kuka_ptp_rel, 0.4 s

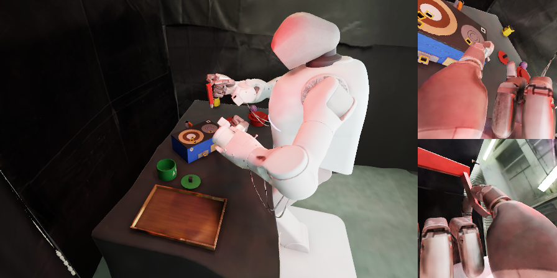R joints 46 -34 33 116 -54 -35 -2, 424 63 413, 11 94 31, -99 10 6, 8, tips -39 -86 193, -39 -100 192, -24 -78 95, -3 -79 90, 15 -86 80. L joints 47 -66 23 114 104 -42 -32, 362 55 216, 67 -74 0, -74 -67 -2, 34, tips -48 74 196, -47 117 196, -26 77 97, -6 78 92, 12 85 81. Camera 159 968 784, 24 -78 -58, -95 -30 0

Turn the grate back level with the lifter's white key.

R: PTP_REL {A1 -16.71, A2 13.93, A3 16.52, A4 -1.23, A5 16.22, A6 -1.81, A7 -9.57}
R: GRIP(0.0)
L: GRIP(36.3)
